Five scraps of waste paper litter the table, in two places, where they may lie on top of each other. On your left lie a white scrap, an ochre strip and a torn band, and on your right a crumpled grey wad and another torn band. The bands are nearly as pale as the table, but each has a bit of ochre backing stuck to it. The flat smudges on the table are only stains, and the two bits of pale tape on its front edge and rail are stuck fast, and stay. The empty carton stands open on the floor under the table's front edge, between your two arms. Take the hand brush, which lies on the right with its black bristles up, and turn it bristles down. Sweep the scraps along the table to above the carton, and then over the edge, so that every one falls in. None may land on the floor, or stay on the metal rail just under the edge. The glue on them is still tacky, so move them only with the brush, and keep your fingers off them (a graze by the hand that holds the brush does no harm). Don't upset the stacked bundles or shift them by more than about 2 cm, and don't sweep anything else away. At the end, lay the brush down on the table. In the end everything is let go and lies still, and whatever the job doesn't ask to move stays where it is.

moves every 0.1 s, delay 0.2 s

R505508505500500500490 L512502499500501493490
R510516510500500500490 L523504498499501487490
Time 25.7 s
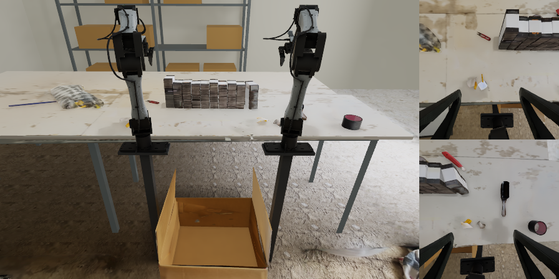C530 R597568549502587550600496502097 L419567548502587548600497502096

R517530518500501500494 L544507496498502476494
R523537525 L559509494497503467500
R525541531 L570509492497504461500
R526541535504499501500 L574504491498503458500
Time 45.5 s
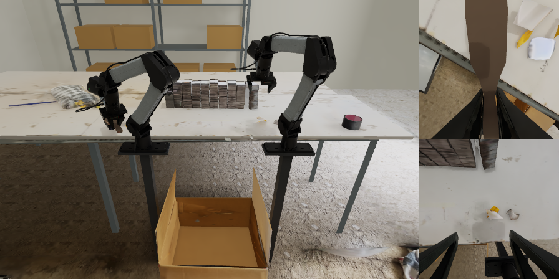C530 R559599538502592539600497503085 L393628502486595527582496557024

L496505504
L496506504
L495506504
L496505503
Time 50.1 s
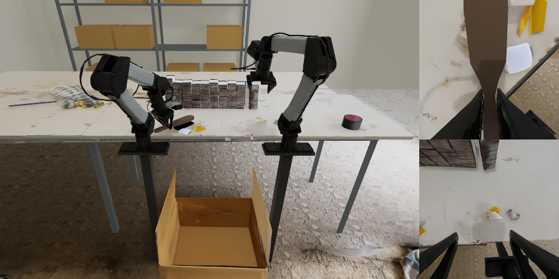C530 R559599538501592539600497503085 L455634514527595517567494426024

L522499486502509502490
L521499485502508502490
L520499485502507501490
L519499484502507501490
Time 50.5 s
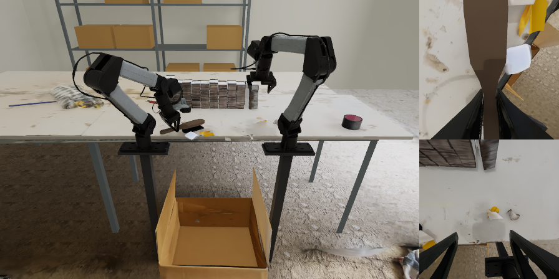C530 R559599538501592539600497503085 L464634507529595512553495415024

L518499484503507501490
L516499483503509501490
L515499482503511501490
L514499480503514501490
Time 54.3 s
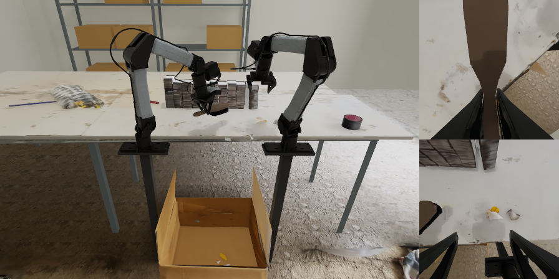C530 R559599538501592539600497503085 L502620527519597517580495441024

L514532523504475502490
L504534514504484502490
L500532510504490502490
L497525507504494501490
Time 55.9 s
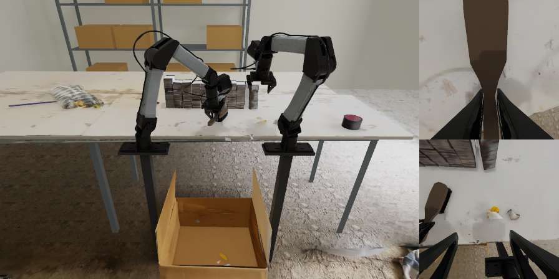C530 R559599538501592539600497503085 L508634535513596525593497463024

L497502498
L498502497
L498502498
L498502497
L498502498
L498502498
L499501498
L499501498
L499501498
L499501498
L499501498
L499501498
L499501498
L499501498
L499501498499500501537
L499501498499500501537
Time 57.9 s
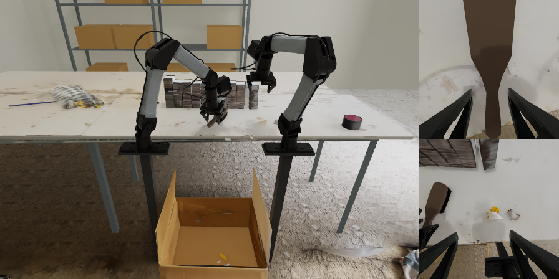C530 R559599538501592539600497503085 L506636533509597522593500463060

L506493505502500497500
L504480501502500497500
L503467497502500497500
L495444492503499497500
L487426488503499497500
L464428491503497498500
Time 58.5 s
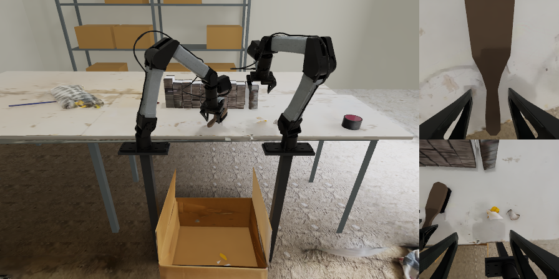C530 R559599538501592539600497503085 L506631533511597523593498463060

L444439496503495500500
R489504498500502501491 L426458501502494503500
R478509497499505501491 L417472505502494505500
R461516495498509501494 L416481506502495505500
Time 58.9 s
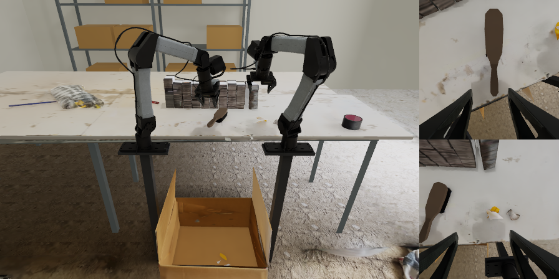C530 R559599538501592539600497503082 L495608532517594529594494467060

R451521496498513500500 L419482505502497504500
R445522497499517501500 L422480506503498503500
R444521498500520501500 L425480505503499502500
R445520498501522502500 L427481504502501502500
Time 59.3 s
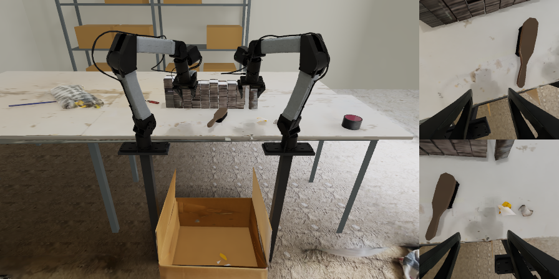C530 R543606535503594533600496501077 L468600536511593534597496478060

R446520498501522501500 L429482503502502501500
R446521497501522501500 L438484502501503501500
R447522496500521501500 L448483503502505500500
R454521496500519500500 L466483503503507499500
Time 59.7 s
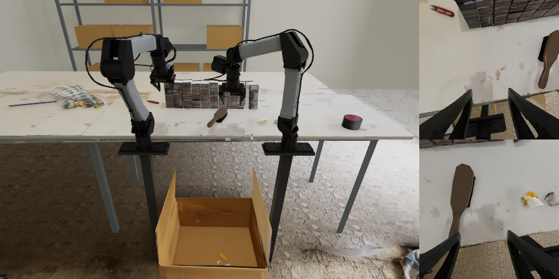C530 R522613533506595530599498486077 L442595539506592538599498489060

R461519495500518499500 L477484504504508499500
R474514496500515498500 L492489502503508499500
R484510495499512497500 L499492502502507499500
R498506496499508496500 L503494502502505499500
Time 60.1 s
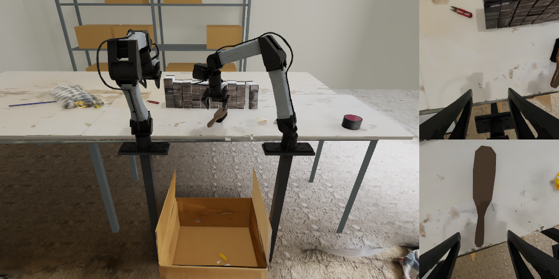C530 R505620532508596528596501472077 L431592540507592539599498487060

R505504496499505496500 L502494502502504499500
R509503496499503496500 L501494503502502499500
R509503496499502495500 L501494503
R509503496499502495500 L501495502
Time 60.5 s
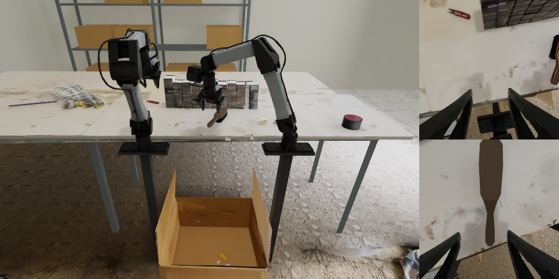C530 R502621532508596528594501466077 L431591540509592539599497484060

R509503496499501495500 L500497501
R507503497500501496500 L500499501
R505503498500500497500
R503503499
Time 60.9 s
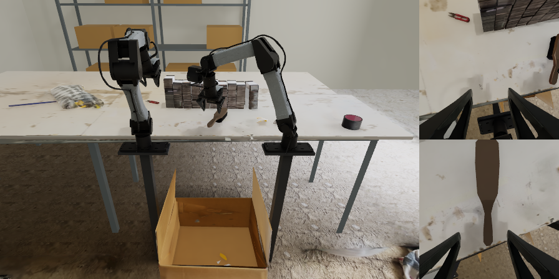C530 R503621531511596527594499465077 L432590540510591540598497483060

R503502501
R502502501
R502501501
hold
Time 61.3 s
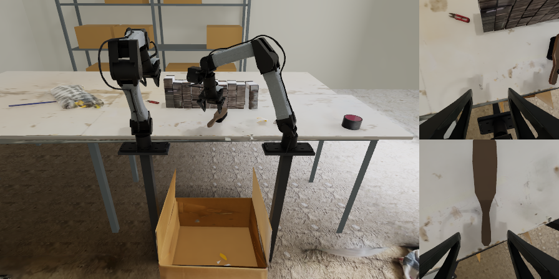C530 R504621531512596527594498465077 L432590540510591540598497483060

hold
R504513506
R508526512500501500500
R507535514
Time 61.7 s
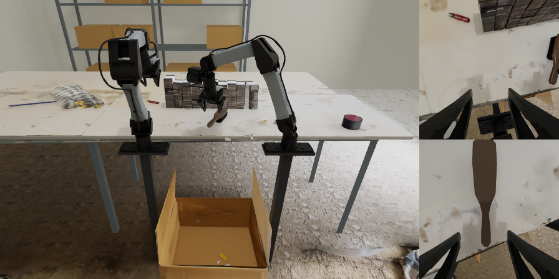C530 R504622531513595527594497465077 L432590540510591540598497483060

R503537517
R497529515501499503482
R494522512502498504482
R493511510502498504490
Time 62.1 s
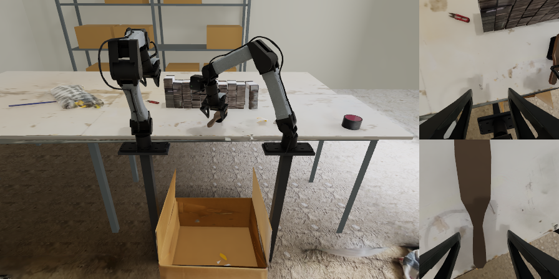C530 R508633533516595525593494463069 L432590540510591540598497483060

R495505507502499503500
R496502506
R498502505
R499502504
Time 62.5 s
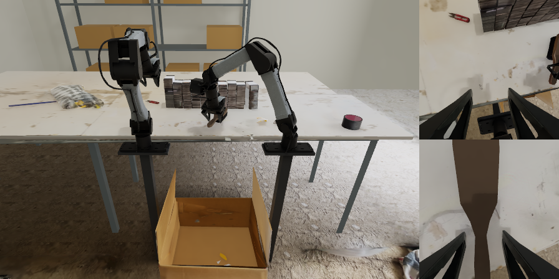C530 R507636535514595527593496464060 L432590540510591540598497483060

R499502504
R500502503
R500501502
hold
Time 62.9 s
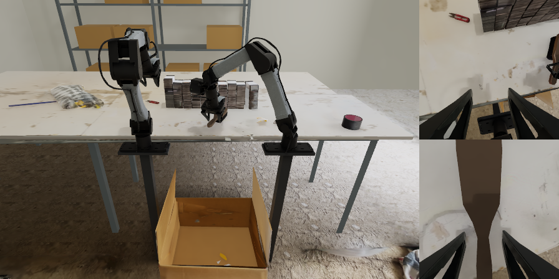C530 R507636536513595527593497464060 L432590540510591540598497483060

hold
hold
R500500500500500500460
R500500500500500500460
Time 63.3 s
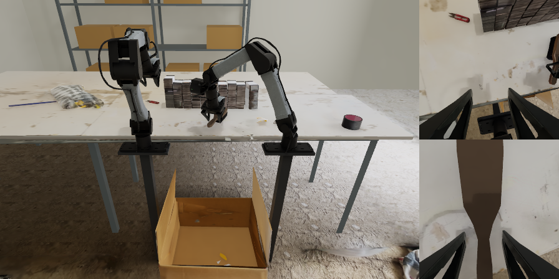C530 R507636536513595527593497464060 L432590540510591540598497483060

R500500500500500500460
R500500500500500500476
R500500500499500500477
R500500500500500500477
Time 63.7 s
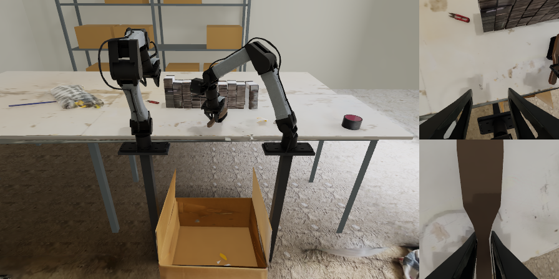C530 R507636536513595527593497464025 L432590540510591540598497483060

R506487500
R511473500
R530457498500498500490
R546441496500496501490
R563442492501492503490
R572454489500488502490
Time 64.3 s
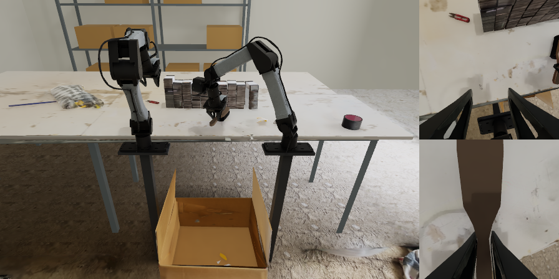C530 R516627536514595527594496466025 L432590540510591540598497483060

R577472485499485501490
R575481485499483500490
R571483487500482502490
R568482489501481503490
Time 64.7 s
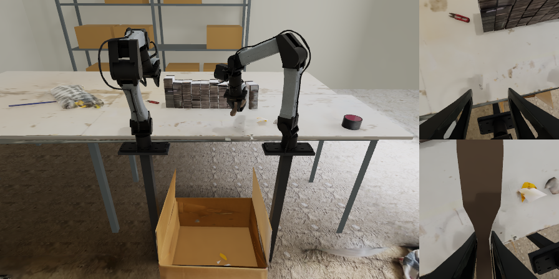C530 R540620533513595527596495472025 L432590540510591540598497483060

R568484489501480503490
R567488488501478502490
R567492488500477502490
R565495488501476502490
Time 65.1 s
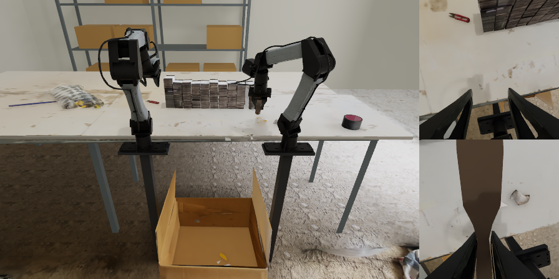C530 R567616530509595528598496481025 L432590540510591540598497483060

R564496490501474502490
R561497492502472503490
R557504495504470503490
R554512498506469503490
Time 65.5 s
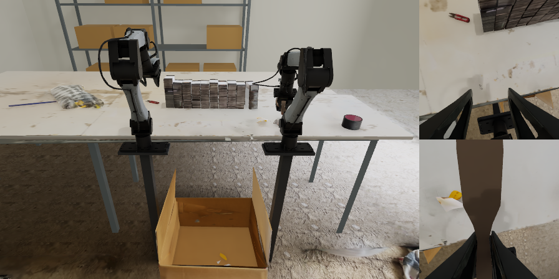C530 R595616524508597524599495487025 L432590540510591540598497483060

R532526505507471503490
R514536512510475501490
R498535518511480500490
R496528520512488500490
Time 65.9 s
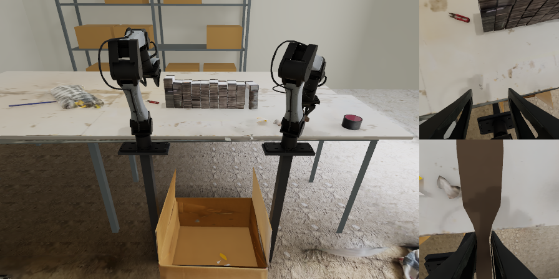C530 R610626519500598520600499504025 L432590540510591540598497483060

R500515523513493499490
R501509521512496499490
R498504514508497500490
R497501510506498501490
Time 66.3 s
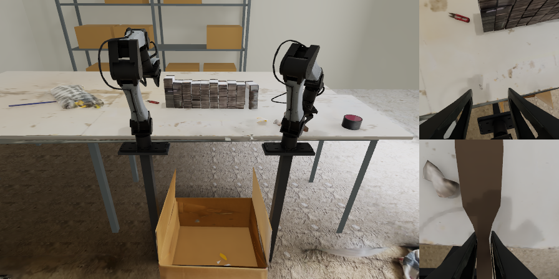C530 R610635522499597525599498513025 L432590540510591540598497483060

R496499507504498502490
R496498506504499502490
R495498505504499502490
R495498505503499502490
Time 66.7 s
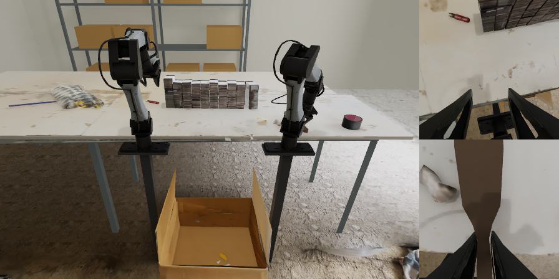C530 R610636523499596527599497514025 L432590540510591540598497483060

R495498504503499502490
R496498504503499502490
R496498504503499502490
R497497504
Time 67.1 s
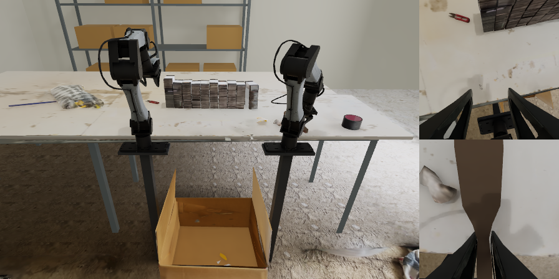C530 R609636523498596528599498514025 L432590540510591540598497483060

R498497503
R500497503
R500498502
R501499501
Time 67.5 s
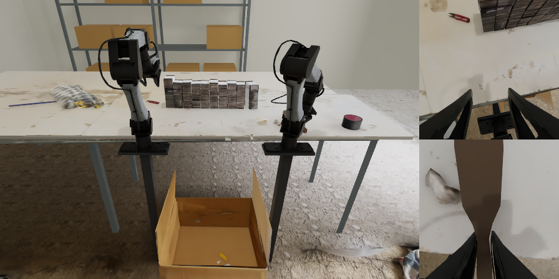C530 R609636524497596529599499515025 L432590540510591540598497483060

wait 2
R495499502499496499490
R489499503497492499490
R478499504498484499490
R471499503498480499490
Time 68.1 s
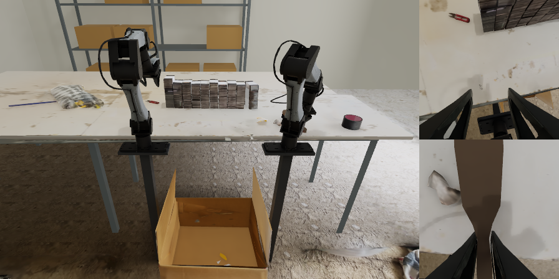C530 R605636525494596529598499521025 L432590540510591540598497483060

R465499499499480498490
R461500494499482498490
R460502487498487499490
R461503483497491499490
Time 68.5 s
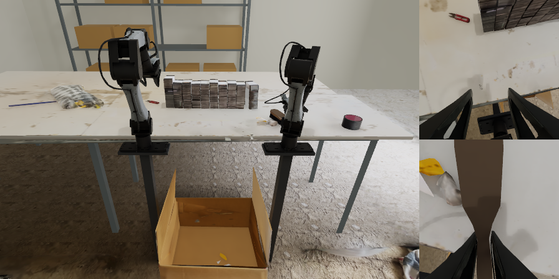C530 R594634526489595528591498542025 L432590540510591540598497483060

R463503482497494499490
R464503482497495498490
R466503482497494498490
R467504483497493497490
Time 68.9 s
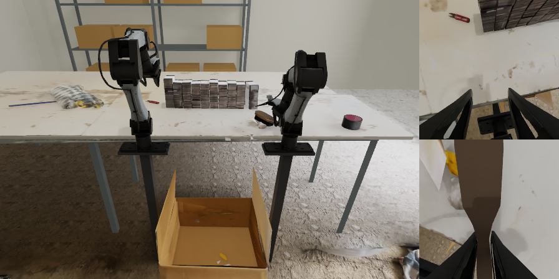C530 R579634521483595526582499558025 L432590540510591540598497483060

R470504483497492497490
R472503484498491497490
R475503484499492497490
R477502484500492497490
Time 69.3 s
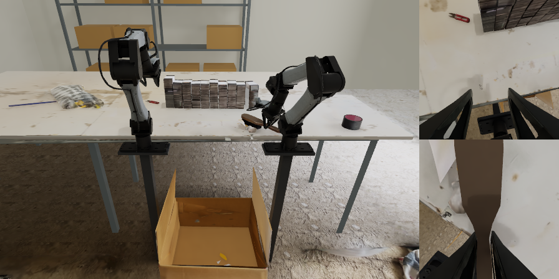C530 R564635514478596519568500574025 L432590540510591540598497483060

R479502484501493497490
R480502485501495497490
R481502485502496497490
R482502485502497497490
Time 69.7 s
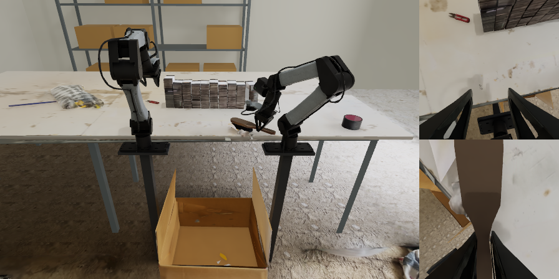C530 R554635506476596515555501584025 L432590540510591540598497483060

R483502486502497498490
R483502487503496498490
R485502486503493498490
R486502484503489498490
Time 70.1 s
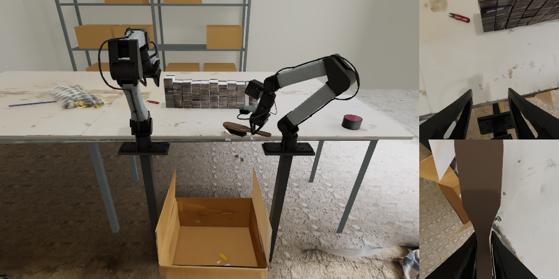C530 R548635499475596512545501589025 L432590540510591540598497483060

R488501481503486499490
R488500480504484500490
R492490484504490500490
R496481488504497500490
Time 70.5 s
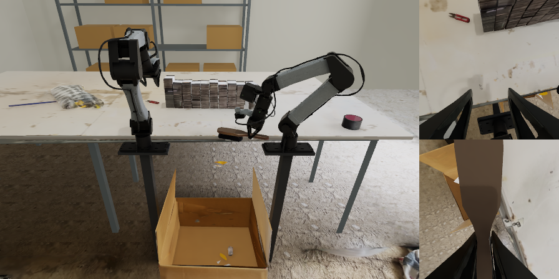C530 R544635489474596505524501597025 L432590540510591540598497483060

R498467508504503500490
R496456525504506501490
R497454542504506501490
R500458546504501499490
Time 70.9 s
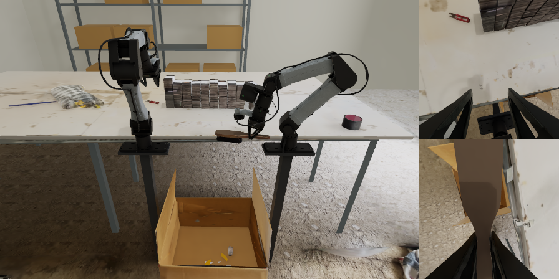C530 R542626490472596506525501597025 L432590540510591540598497483060

R502467539503497497490
R501473531502494498490
R501484517501494498490
R500489509501495499490
